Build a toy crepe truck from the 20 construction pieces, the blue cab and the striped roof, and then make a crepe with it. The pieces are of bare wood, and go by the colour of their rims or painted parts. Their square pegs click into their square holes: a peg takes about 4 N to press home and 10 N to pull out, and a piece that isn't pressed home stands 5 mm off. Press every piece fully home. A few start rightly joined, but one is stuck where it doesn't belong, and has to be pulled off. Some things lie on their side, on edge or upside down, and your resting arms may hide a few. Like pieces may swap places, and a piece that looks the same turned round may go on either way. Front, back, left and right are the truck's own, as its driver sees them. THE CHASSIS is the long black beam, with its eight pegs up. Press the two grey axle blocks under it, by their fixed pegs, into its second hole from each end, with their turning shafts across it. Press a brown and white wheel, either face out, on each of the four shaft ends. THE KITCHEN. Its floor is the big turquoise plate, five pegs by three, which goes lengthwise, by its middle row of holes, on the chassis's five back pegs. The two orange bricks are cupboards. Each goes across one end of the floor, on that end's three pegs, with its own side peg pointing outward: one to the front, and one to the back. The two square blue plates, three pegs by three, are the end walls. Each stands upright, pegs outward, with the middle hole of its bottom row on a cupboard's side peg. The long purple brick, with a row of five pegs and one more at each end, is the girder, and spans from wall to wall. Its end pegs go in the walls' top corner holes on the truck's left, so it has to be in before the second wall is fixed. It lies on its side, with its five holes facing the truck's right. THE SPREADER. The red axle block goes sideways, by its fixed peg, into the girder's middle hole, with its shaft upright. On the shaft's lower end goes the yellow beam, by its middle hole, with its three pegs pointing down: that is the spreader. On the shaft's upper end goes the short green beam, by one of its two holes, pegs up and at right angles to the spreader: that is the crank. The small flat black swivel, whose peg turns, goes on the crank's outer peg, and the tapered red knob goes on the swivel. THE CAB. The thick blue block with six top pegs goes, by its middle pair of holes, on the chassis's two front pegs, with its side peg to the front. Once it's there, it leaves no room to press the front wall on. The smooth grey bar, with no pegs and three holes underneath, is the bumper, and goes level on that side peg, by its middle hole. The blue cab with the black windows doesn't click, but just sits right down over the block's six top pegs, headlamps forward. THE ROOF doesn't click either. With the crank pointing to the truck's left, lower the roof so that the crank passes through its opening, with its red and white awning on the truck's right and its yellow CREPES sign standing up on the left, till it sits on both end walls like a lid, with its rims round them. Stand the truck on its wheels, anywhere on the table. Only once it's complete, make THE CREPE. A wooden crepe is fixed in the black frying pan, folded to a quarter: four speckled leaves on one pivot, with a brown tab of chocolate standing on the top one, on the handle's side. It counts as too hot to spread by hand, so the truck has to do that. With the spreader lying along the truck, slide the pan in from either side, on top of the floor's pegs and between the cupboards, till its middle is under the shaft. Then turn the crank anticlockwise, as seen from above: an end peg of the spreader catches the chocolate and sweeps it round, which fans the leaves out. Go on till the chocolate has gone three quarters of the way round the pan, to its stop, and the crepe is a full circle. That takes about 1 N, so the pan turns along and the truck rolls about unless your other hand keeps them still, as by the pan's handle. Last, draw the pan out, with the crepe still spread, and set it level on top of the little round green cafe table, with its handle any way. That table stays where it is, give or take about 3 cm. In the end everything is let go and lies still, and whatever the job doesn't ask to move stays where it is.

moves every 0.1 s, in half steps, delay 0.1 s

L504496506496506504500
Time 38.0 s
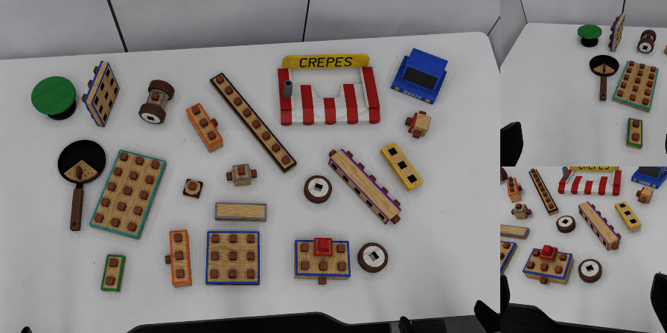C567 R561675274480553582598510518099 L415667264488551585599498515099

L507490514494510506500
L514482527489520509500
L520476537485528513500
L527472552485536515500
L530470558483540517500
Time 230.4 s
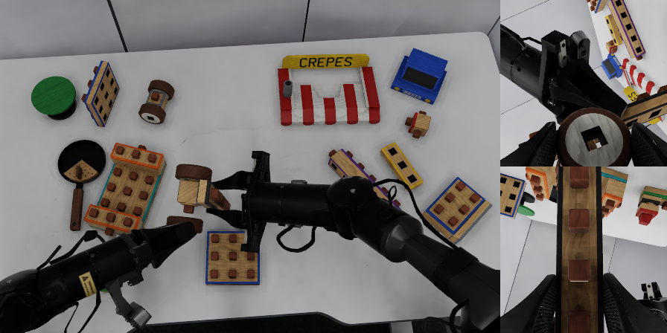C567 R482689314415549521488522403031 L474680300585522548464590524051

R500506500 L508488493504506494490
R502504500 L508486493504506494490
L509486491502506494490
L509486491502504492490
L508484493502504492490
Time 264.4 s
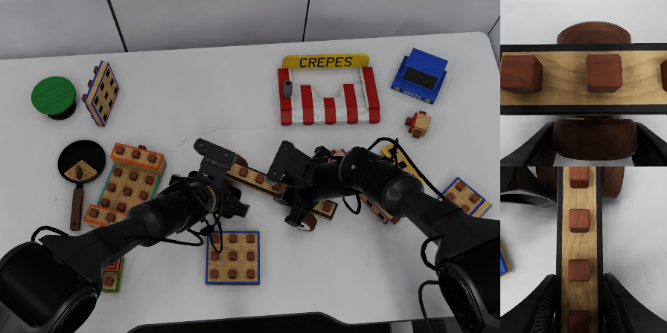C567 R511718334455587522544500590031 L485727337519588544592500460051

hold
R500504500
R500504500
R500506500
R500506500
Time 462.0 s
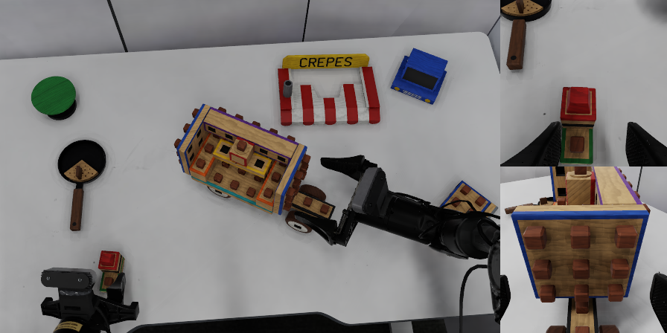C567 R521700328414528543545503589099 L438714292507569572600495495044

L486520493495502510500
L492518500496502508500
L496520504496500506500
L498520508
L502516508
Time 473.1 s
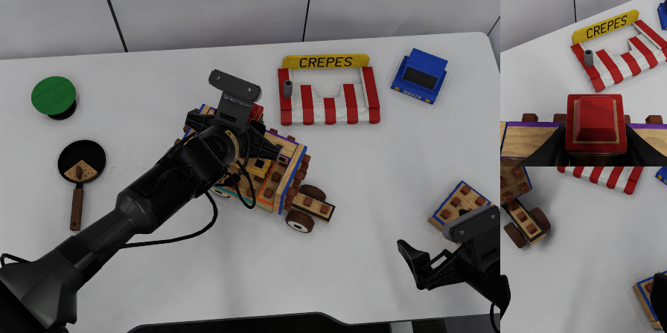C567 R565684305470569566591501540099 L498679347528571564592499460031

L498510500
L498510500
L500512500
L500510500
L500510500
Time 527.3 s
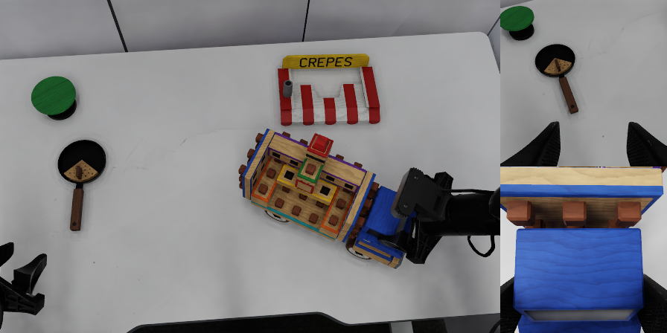C567 R553700315455586525546499589074 L418681294522567571595500470046

R511522491496500496490
R511522491494500496490
R510518493
R508514495
R508514495
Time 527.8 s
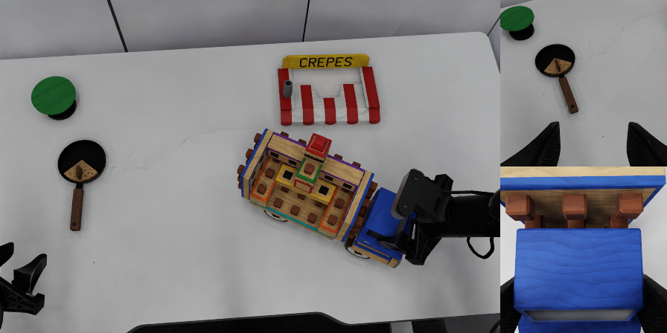C567 R553701314455586524547500588074 L418681294522567571595500470046

R508514495
R508514495
R508514495
R508514495
R508514495
R508514495
R508514495
R508514495
R504504496498496496490
R500494496498496494490
R498488498498496494490
R496484498498496496490
R496482500
R494480504
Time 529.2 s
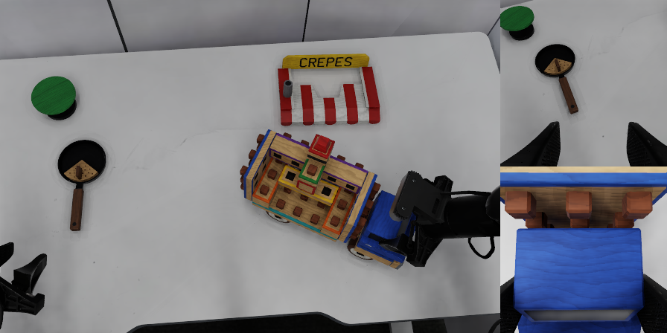C567 R554702314458588522546500589074 L418681294522567571595500470046

R492478505
R492478505
R492478505
R492478505
R494482504
R494486504
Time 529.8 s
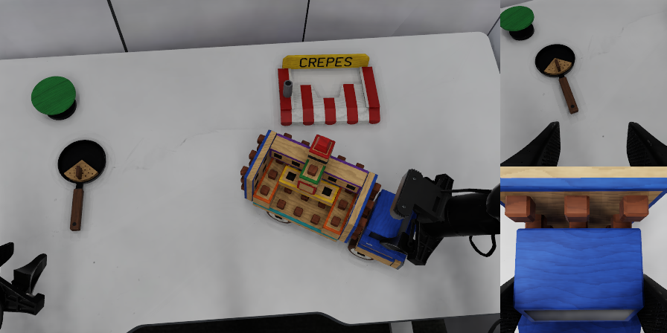C567 R554701314458588522546500589074 L418681294522567571595500470046

R496488502
R496494498
R496498496
R498500498
hold
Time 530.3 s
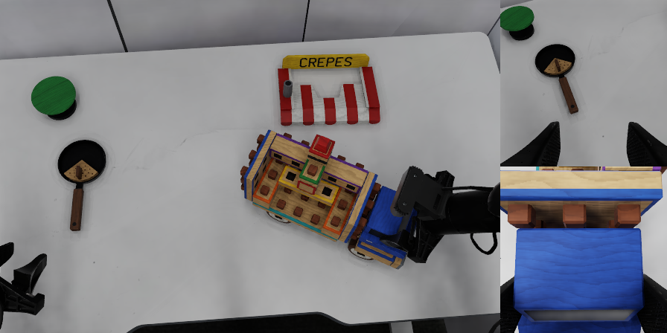C567 R554699314457588523545499589074 L418681294522567571595500470046

hold
R502502496
R504502494
R504502494
R502504494
R504504496
R504504496
R504504496
R502504496
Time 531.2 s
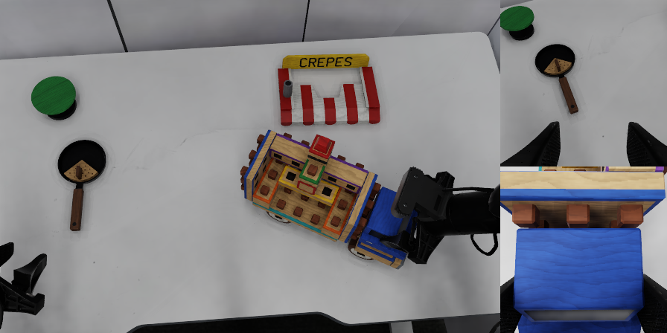C567 R554699314457588522545499589074 L418681294522567571595500470046

hold
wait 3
R502502502
R502502502
R502506502
R502508502
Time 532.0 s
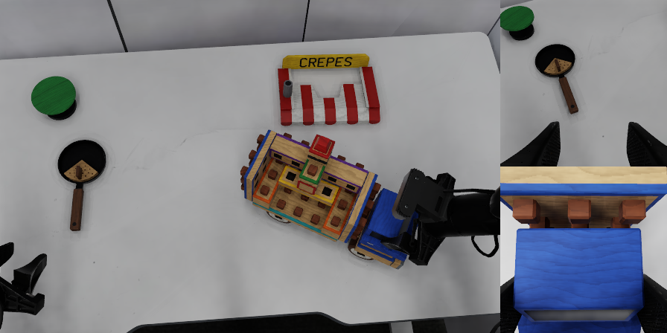C567 R554700314457587523545499589074 L418681294522567571595500470046

R502512502
R502514504
R502516504
R504516506
R504516504
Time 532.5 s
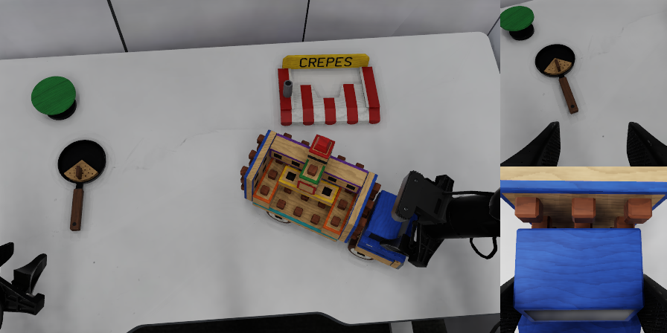C567 R554701313457587523545499589074 L418681294522567571595500470046

R504516504
R502518504
R502518502
R502518500
R502518500
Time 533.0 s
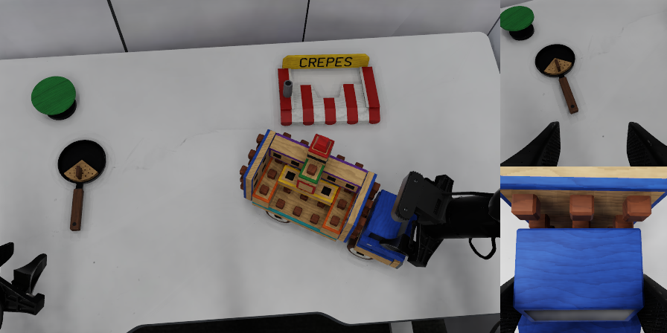C567 R554702314456587523545499589074 L418681294522567571595500470046

R502516500
R502510502
R502508502
R502506502
R500504502
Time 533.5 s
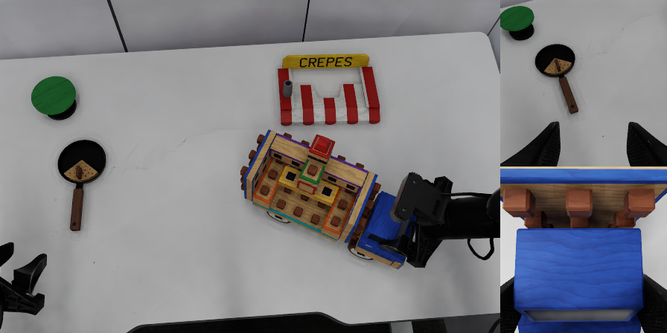C567 R554703314457587522545500589074 L418681294522567571595500470046

hold
hold
R500502500500500500514
R502502500500502500514
R500502500500500500511
hold
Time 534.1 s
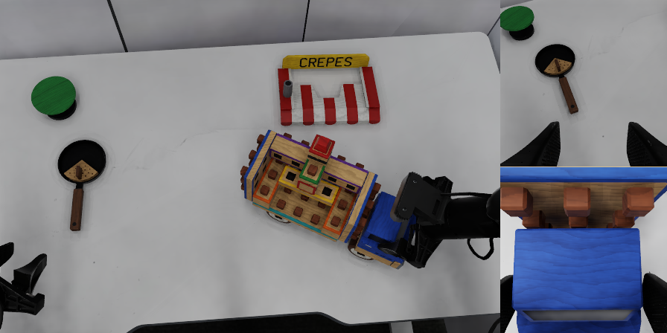C567 R554703314457587523546499589086 L418681294522567571595500470046

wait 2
R506488496
R514476493
R523454487
R533436484
R525450486
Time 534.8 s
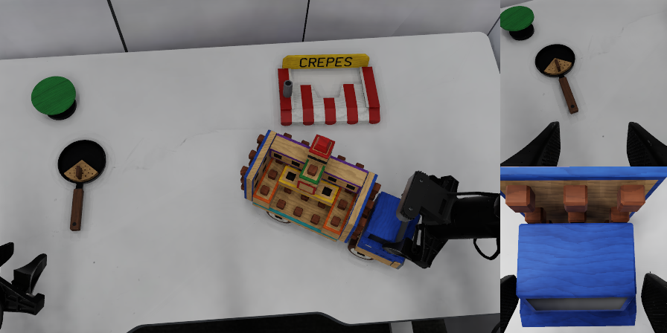C567 R557698313456587523546499589086 L418681294522567571595500470046

R515472489
R506488492
R506490494
R506490496
R506490496
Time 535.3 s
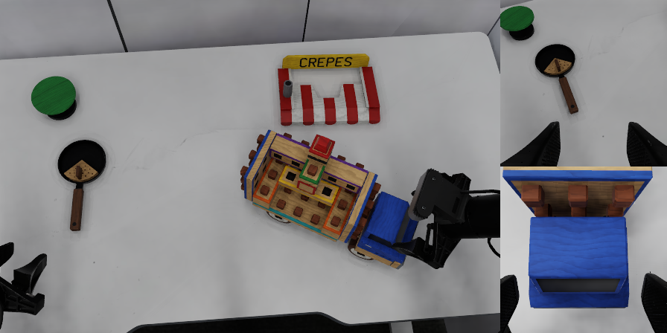C567 R558696312456587523545500589086 L418681294522567571595500470046

R504492498
R502496498
hold
hold
hold
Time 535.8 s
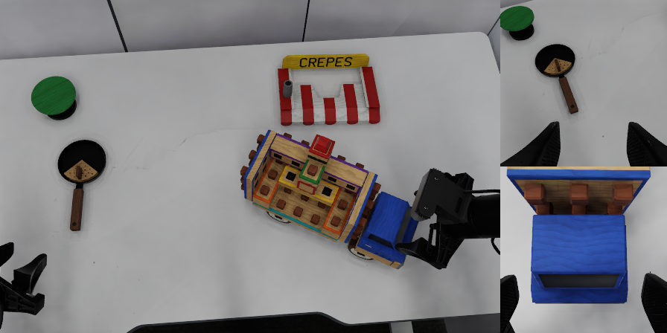C567 R559695312457587523545499589086 L418681294522567571595500470046

hold
R500496498502506502500 L488498507498496506500
R502492498504512504500 L473494512495490510500
R502488494506520506500 L452480527495482516500
R500486492505526508500 L435466540495476522500
R500490496505522508500 L446470535497480520500
R502490498505524508500 L449466543501482518492
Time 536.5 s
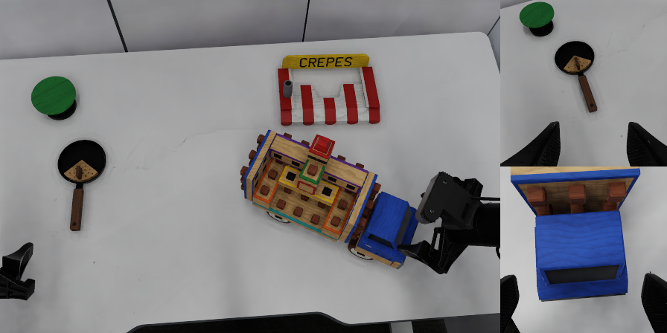C567 R560691310457585530555498583086 L410677300509571569598508479044

R502488498507528508500 L449464551505482518492
R502486498509530509500 L451460555507480516500
R504486498509530511500 L454468567507482514495
R506488498509532511500 L459476578507484512495
R506490498509530511500 L463482578505486512500
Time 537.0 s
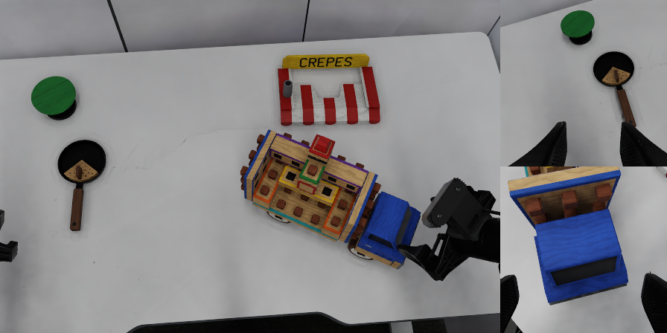C567 R561688308459582541568497573086 L403673311496571570598516489034

R506490498509530511500 L475488583507488510500
R506488498511530511500 L485492587509492509500
R506488498511530511500 L490494590509494509500
R506490498509530513500 L500494590512496507500
R506492500509530513500 L510494591514498507500
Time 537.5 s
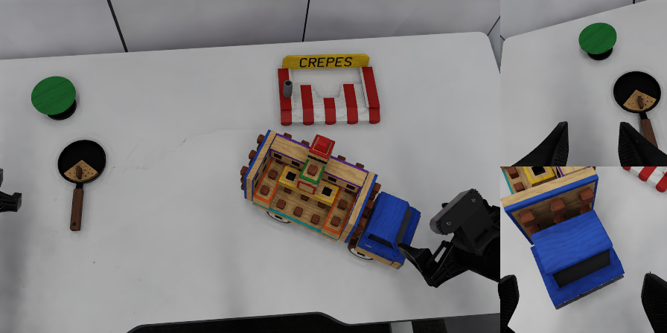C567 R562685306464576553581497559086 L400675327490571570598519495034

R508492500511530513500 L517494589514500507500
R508492500511526511500 L525496588516504505500
R508494500509524511500 L533496586516506503500
R506494500507522510500 L539496585518506503500
R506498502506516506500 L547496581518508501500
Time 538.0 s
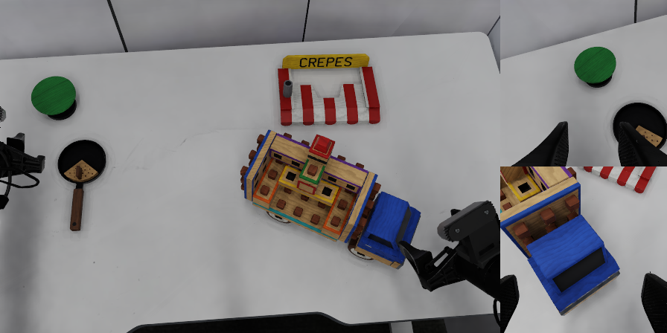C567 R564683305468570564590500545086 L407680345490567574598521494034

R506500504504510504500 L553496577518510499500
R504502506504508502500 L555494576518512499500
R504502506502506502500 L562496570518512497500
R504502506 L568498566516514497500
R502502506 L570498562516514495500
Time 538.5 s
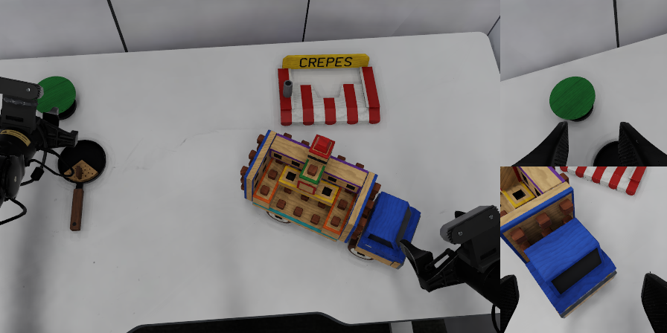C567 R564683305470569566591500542086 L418684358497562578597520488034

R500502504 L575500559516516495500
L579502553516516493500
L581502549516516493500
L583502545514518493500
L585502543514518493500
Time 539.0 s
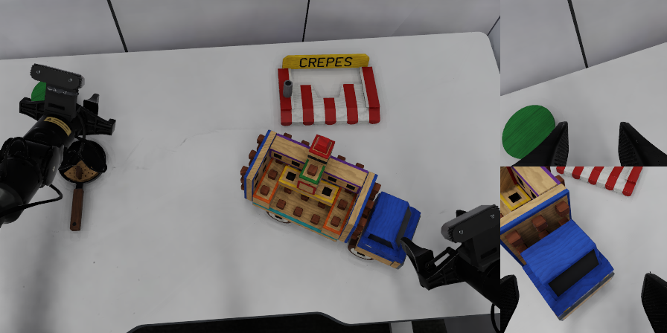C567 R564683305471569567592500540086 L433690367508558581597515479034

L586500539513518491500
L588500537513518489500
L588500537513520489500
L588498537513520489500
L590498538513520489500
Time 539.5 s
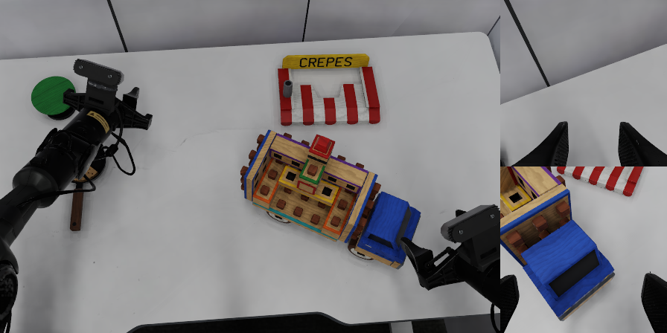C567 R564683305471569567591500540086 L448695373520554582595511470034

L592498538515520489500
L592496536515520487500
L594498532513520487500
L596500528511520487500
L595500526511520487500
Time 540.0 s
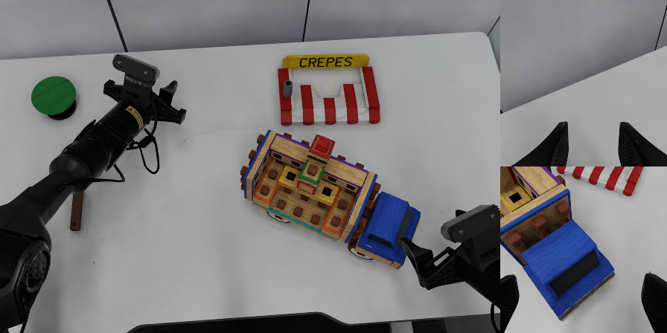C567 R564683305471569566591500540086 L463700379531549581592505461034

L595502520511520487500
L597504516511522487500
L595504512511522487500
L598504508509522487500
L598506502509522487500
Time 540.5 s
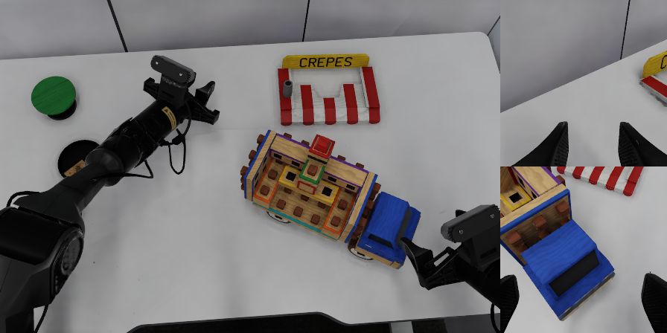C567 R564683305471569566591500540086 L481707383545544577587499450034

L596506500507522486500
L597510494507524486500
L593510490505522486500
L587508487505522488500
L563496490507516490500
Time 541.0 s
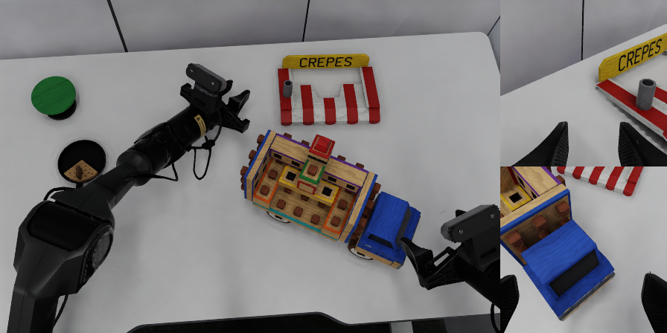C567 R564683305471569566591500540086 L495714382556541572580493441034

L555492491507514490500
L551490491506512492500
L549490491504512492500
L547490491504512492500
L537486492504510492500
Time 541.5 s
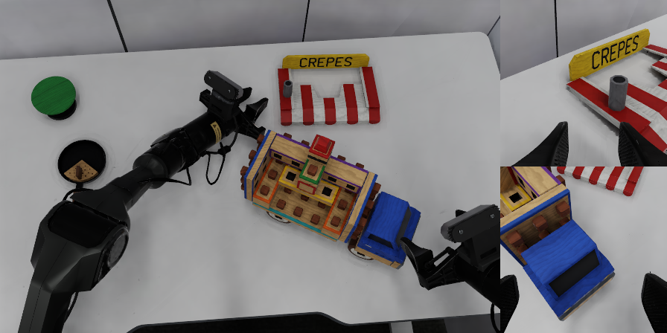C567 R564683305471569566591500540086 L503718381562539568577490437034

L532484496504510494500
L530482502506508496500
L532482504506508496500
L532484502506506496500
L530486502504506496500
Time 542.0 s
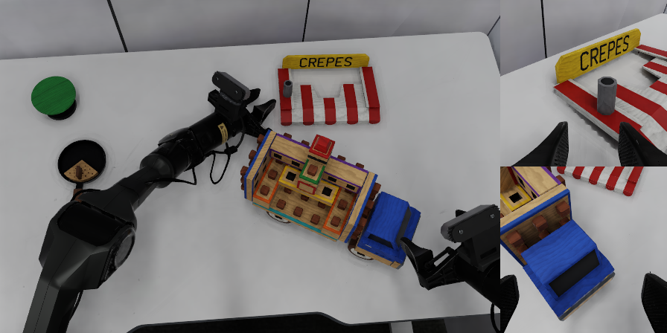C567 R564683305471569566591500540086 L506719381564537567575490434034

L526486502504506498500
L520486501
L516484499
L514482497
L512482497
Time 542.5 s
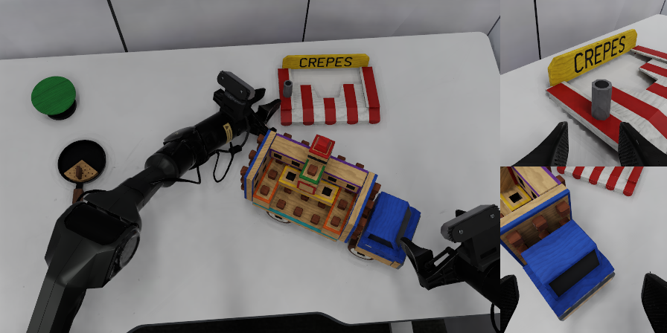C567 R564683305471569566591500540086 L508720382565537566574489434034

L512482497
L512482499
L510482499
L508484498
L504490500
L502492500
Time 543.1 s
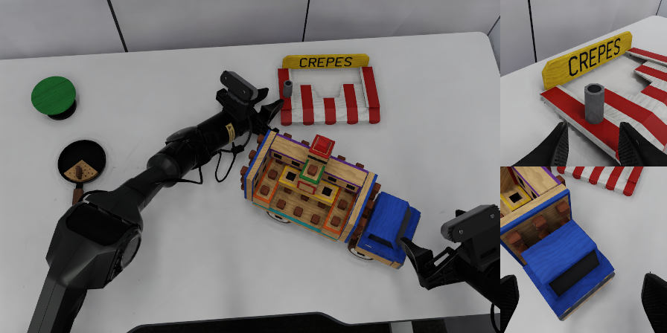C567 R564683305471569566591500540086 L510719381566537566573490432034

L500492502
L500494502
L500494500
L500494500
hold
hold
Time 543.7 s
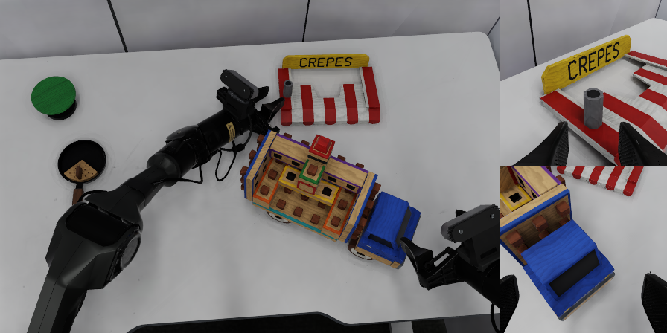C567 R564683305471569566591500540086 L510717382566536566573490432034

hold
hold
L506506506
L513508511
L519512515498498500500
L521524515
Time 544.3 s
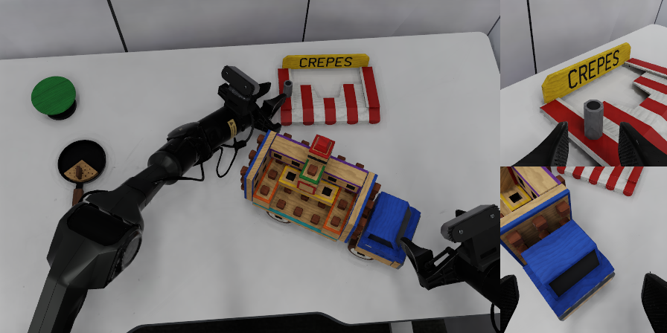C567 R564683305471569566591500540086 L511716384567534566573490432034

L519530515
L517528515
L511526515
L505522510
L505520508
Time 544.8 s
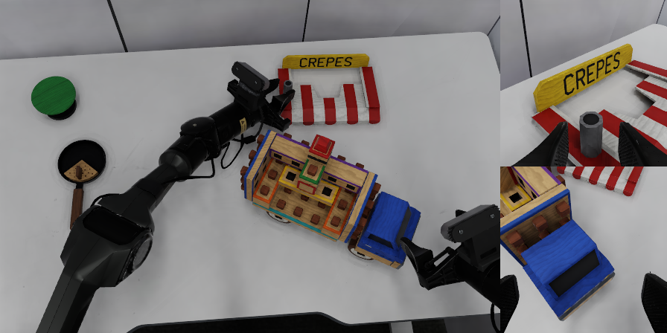C567 R564683305471569566591500540086 L515718387566535566573490432034

L507522510
L507520508
L505522508
L505522508
L504518506
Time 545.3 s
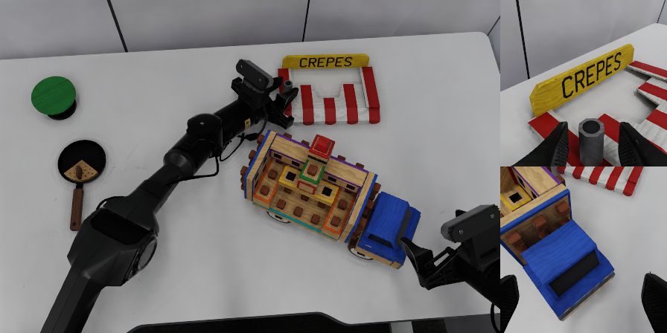C567 R564683305471569566591500540086 L517719388567534566573489432034

L500518504
L498516502
L498514502
L498514502498498502466
L498514502498498502466
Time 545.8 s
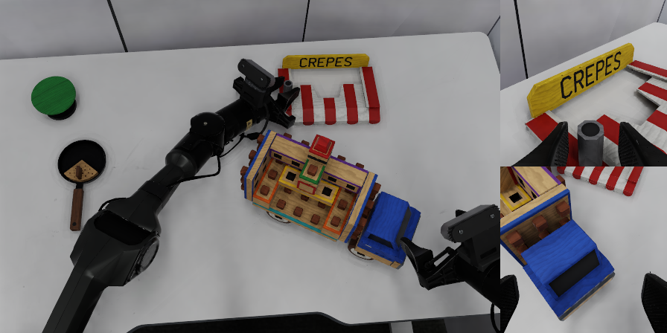C567 R564683305471569566591500540086 L518719388567535566573489432019

L498512500498498500482
L498512500498498500484
L498512500498498502484
L498510500498498500484
L498510500
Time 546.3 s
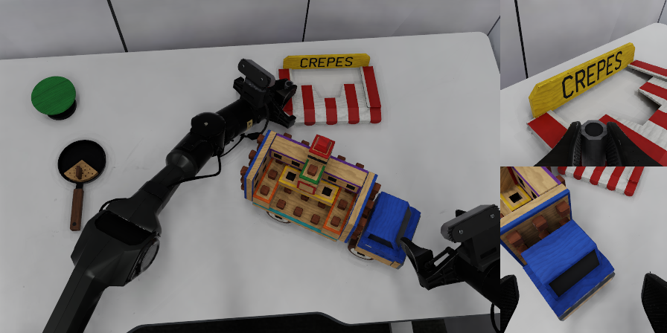C567 R564683305471569566591500540086 L518719389567535566573489432017

L498510498
L498508500
L498508500
L498508498
L498508498
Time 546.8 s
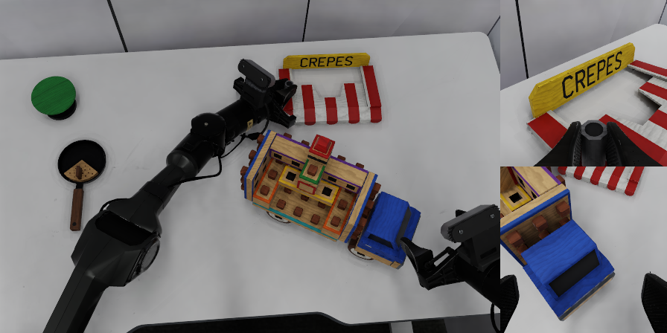C567 R564683305471569566591500540086 L518719389566534566573489433017

L498508500
L498506500
L498506500
L498506500
L498506500
L498506500
L498504500
L498504500
L500504500
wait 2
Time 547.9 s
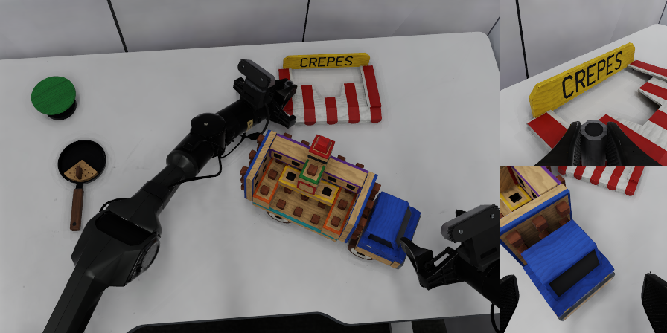C567 R564683305471569566591500540086 L518719389566534566573489433017

hold
hold
L498490500
L500476500
L500454500500502500490
L500430502502502498490
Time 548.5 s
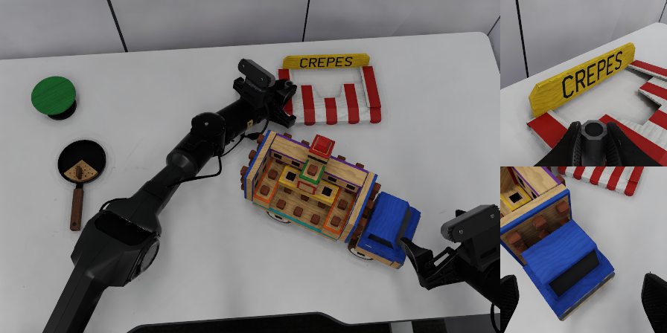C567 R564683305471569566591500540086 L517719388566537566573487433017

L504396504510504497490
L506366506520506493490
L507334508529508490490
L510350507525506489490
L508340506527506486490
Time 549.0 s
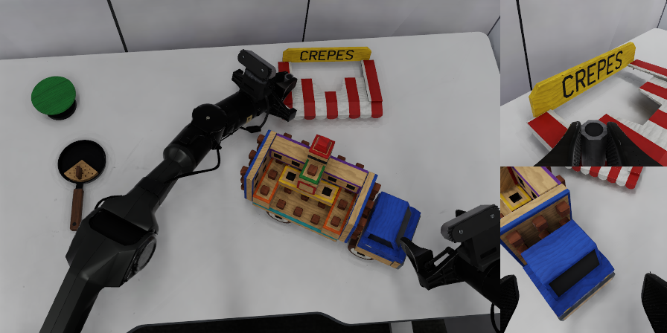C567 R564683305471569566591500540086 L517708389566534567573491432017

L508328502529508486490
L508350500525508488490
L506334498529508486490
L502322494531510486490
L502348492527508488490
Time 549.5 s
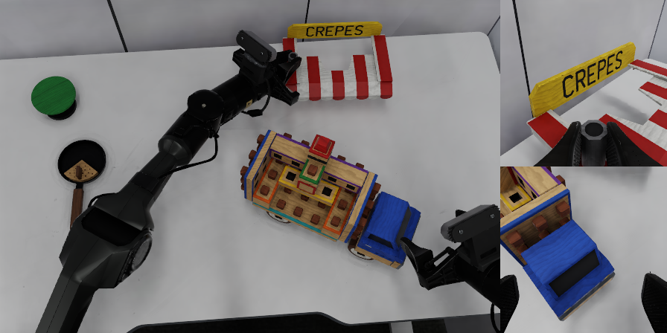C567 R564683305471569566591500540086 L518695390569526568571494430017

L501334490529508486490
L499322486531508486490
L499346486527508488490
L495334482529508488490
L494326472531510490490
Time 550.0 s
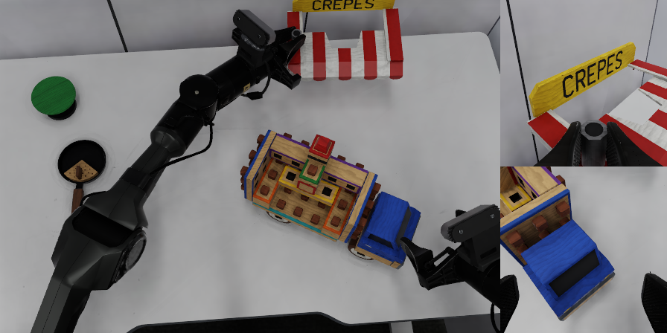C567 R564683305471569566591500540086 L518677389572515568569498427017

L494352474527510492490
L492344465529510492490
L487344449528514494490
L482338433526518498490
L485360445522516495490
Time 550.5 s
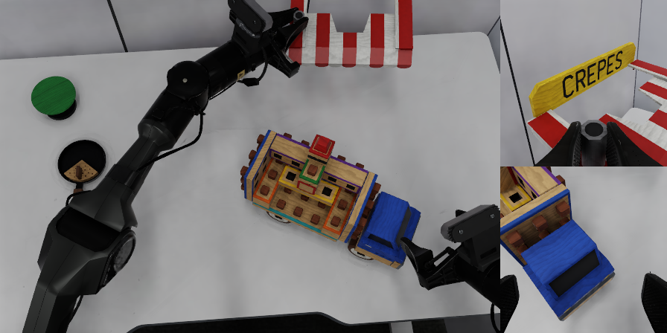C567 R564683305471569566591500540086 L517662384576510565564505424017

L482364433520516495490
L479368419520518499490
L474368402522522499490
L481380423520518495490
L477380418522518495490
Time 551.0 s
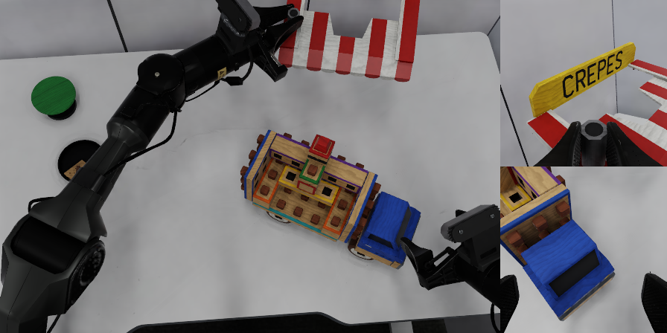C567 R564683305471569566591500540086 L513647371582509556555511417017

L475390412520518495490
L472396402518518497490
L479402419518516495490
L481428423512516495490
L479456423508516496490
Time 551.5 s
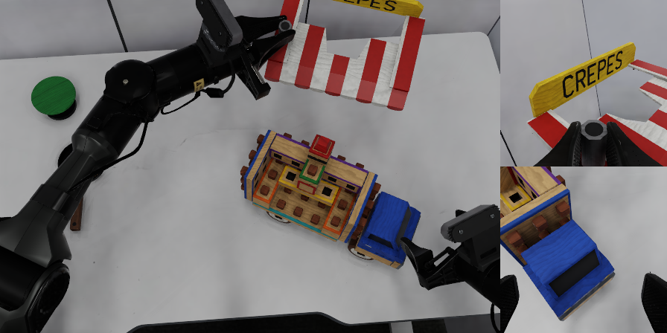C567 R564683305471569566591500540086 L509641358586510549548514413017

L481486425500514500490
L482500431498514502490
L487492443498510498490
L487494445498510498490
L485498443498510498490
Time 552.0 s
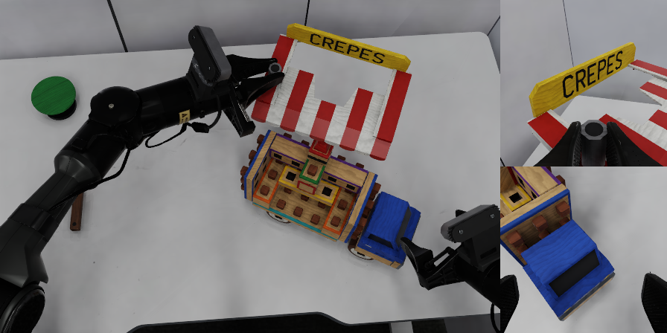C567 R564683305471569566591500540086 L506652349588520543543508410017

L487492445500510496490
L487488447500510496490
L489480451500510494490
L491474457502508492490
L494470462504508492490
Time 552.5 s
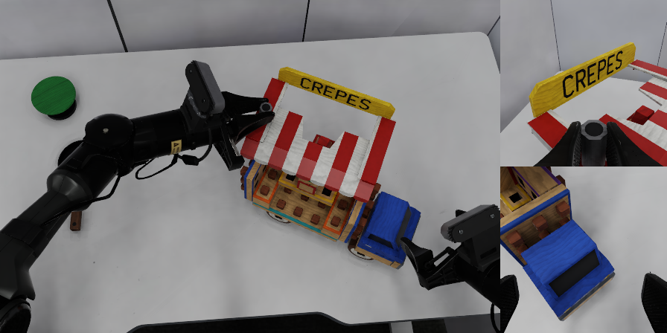C567 R564683305471569566591500540086 L503664339588529537539500408017

L496458474507506490490
L497452476509506491490
L497450478509506491490
L497450478509506491490
L499452478509506491490
